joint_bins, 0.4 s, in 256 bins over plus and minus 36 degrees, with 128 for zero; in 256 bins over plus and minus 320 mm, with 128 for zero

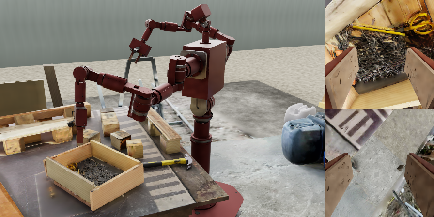R joints 18 83 -3 -53 108 68 -46, 570 -88 323, 32 41 -85, 94 -4 34, 46. L joints -4 0 -11 -73 -72 104 -25, 213 895 199, -8 22 -97, 71 -67 -21, 42. Base. Camera -738 1910 830, 44 -83 -34, -88 -47 0

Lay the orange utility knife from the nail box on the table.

128 128 128 128 128 128 128 155 126 82 146 151 118 124 136 141 128 128 129
